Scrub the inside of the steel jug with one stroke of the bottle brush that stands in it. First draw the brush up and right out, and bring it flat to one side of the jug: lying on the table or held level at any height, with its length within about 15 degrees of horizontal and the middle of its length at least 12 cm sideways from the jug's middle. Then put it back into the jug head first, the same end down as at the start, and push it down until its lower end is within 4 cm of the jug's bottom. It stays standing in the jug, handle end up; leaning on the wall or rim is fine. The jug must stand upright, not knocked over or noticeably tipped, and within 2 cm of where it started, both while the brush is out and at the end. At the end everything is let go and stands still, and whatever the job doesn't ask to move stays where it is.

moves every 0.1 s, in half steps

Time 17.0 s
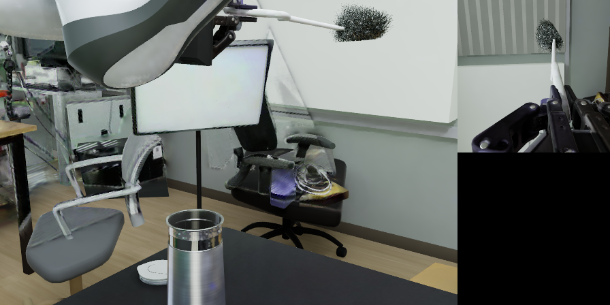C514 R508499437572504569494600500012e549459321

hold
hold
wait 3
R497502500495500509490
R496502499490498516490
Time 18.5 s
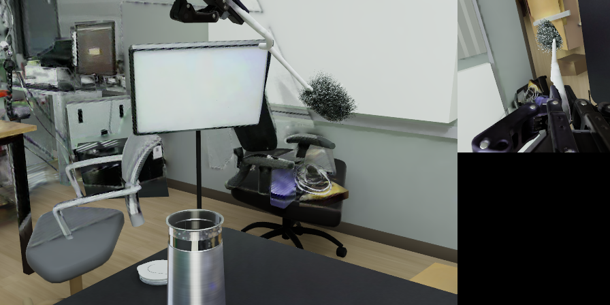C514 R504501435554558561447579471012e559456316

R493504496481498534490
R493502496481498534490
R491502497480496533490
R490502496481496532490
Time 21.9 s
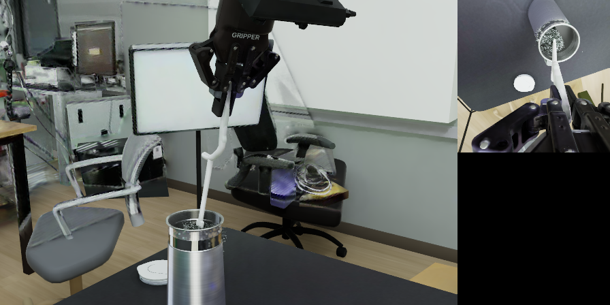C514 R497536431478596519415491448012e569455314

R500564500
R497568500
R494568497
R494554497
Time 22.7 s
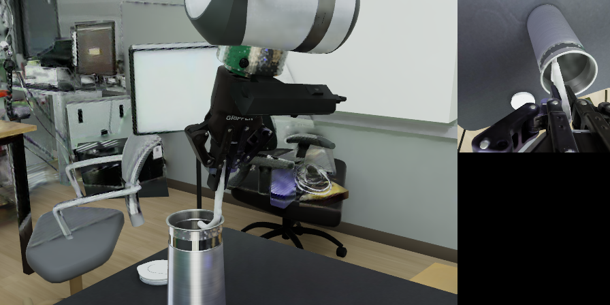C514 R495561430478595519415491448012e564456320

R496522499
R499512499
R499506499500498500540
R499504499500498500540
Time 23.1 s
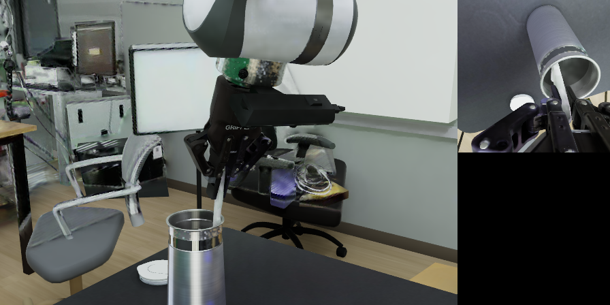C514 R495563429477595519416491447017e563456320

R500502500500500500540
R500500500500500500540
R501494499500500500540
R501488499500500500540
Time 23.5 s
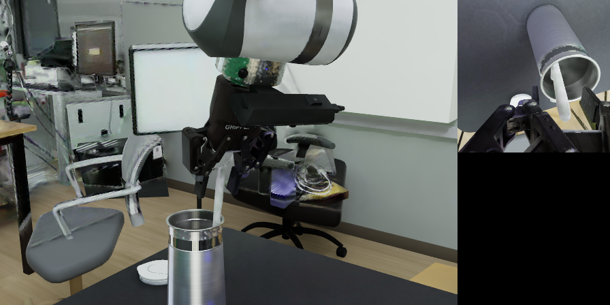C514 R494563430477595520416491447057e564456320

R507470493500500500538
R514456488500500500528
R519436483500500500518
R521428481497500500508
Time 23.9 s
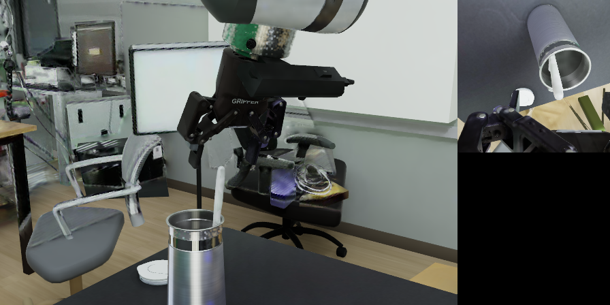C514 R497552427477595520416491447091e568455315

R519428483
R519436485
R511468491
R503494494
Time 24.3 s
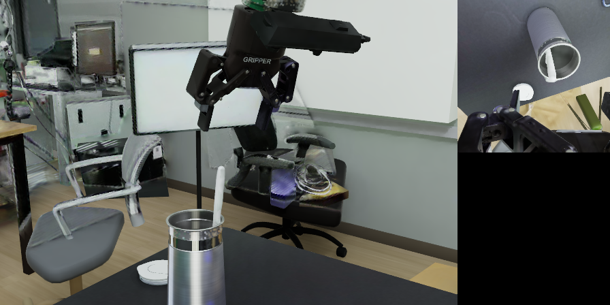C514 R500541425477595519416490447090e573454310

R500508500
hold
hold
hold
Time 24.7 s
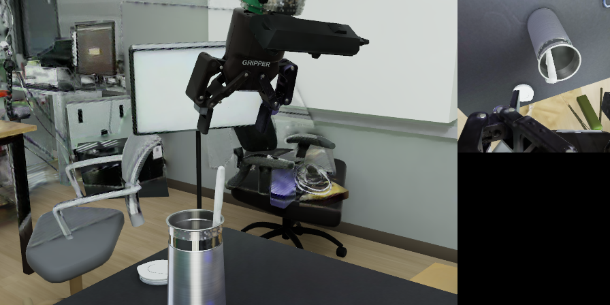C514 R500542425477595519416490447090e573454310

hold
hold
hold
hold
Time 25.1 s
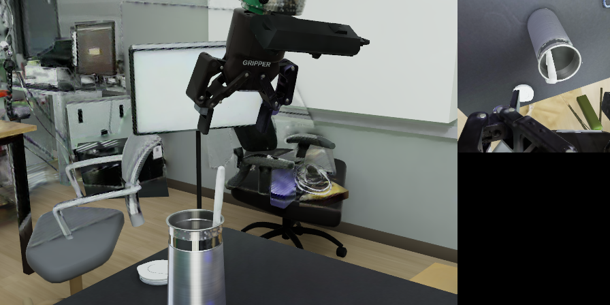C514 R500542425477595519416490447090e573454310

hold
hold
hold
hold
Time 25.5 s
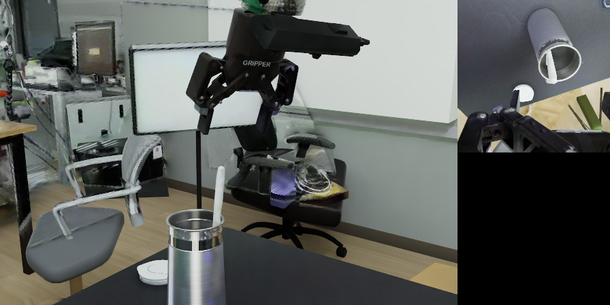C514 R500542425477595519416490447090e573454310

hold
hold
hold
hold
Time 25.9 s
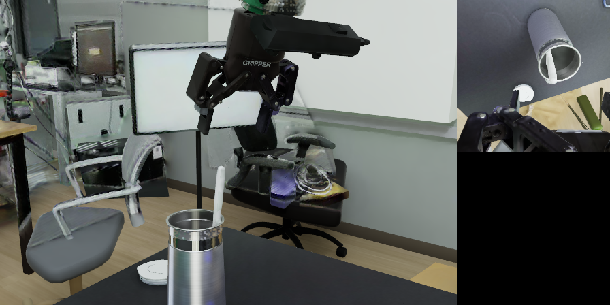C514 R500542425477595519416490447090e573454310

done
